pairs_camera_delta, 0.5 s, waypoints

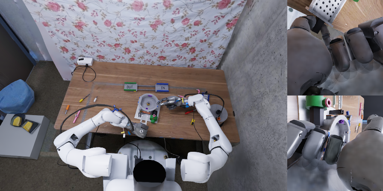R 126 72 1244, -84 52 -15, 22 6 -97, 62, tips -66 -128 230, -64 -204 232, -21 -142 134, -1 -145 130, 17 -145 120. L -17 278 1226, 9 2 100, 98 16 -10, 12, tips -72 156 213, -73 178 214, -35 150 115, -15 151 116, 7 157 113. Camera 1264, 2 -51 -86

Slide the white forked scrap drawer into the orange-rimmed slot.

R: position x=+0 y=+0 z=+0 rotation rx=+0.1 ry=+0.0 rz=+0.0 grip=+3 thumb thumb_x=+0 thumb_y=+0 thumb_z=+0 index index_x=+0 index_y=+0 index_z=+0 | L: position x=+1 y=-6 z=+15 rotation rx=+0.5 ry=-0.2 rz=+2.4 grip=-12 thumb thumb_x=+0 thumb_y=+0 thumb_z=+0
